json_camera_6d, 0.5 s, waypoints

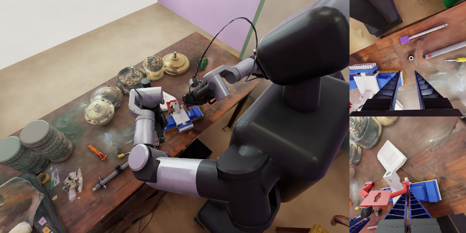R 68 -61 1001, -39 18 90, 92 -1 40, 8. L -90 91 917, 8 64 77, -93 32 -17, 41. Camera 910, 0 -53 -85
{"right": {"position": [0.068, -0.061, 1.001], "rotation": [-0.087, -0.983, 0.163, 0.916, -0.015, 0.401], "gripper": 0.008}, "left": {"position": [-0.090, 0.091, 0.917], "rotation": [0.355, 0.698, -0.622, -0.931, 0.323, -0.168], "gripper": 0.041}}

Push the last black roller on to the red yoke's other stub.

{"right": {"position": [0.068, -0.061, 1.001], "rotation": [-0.087, -0.983, 0.163, 0.916, -0.014, 0.402], "gripper": 0.000}, "left": {"position": [-0.097, 0.124, 0.939], "rotation": [0.360, 0.623, -0.695, -0.929, 0.313, -0.200], "gripper": 0.042}}
